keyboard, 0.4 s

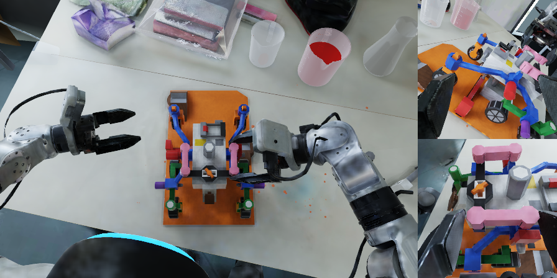R 48 536 178, -87 49 2, 3 1 100, 62. L -144 527 239, 95 15 27, 31 -46 -83, 73. Camera 682, 0 93 37, 100 0 0

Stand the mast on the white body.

R> d10 r4 i1 z11
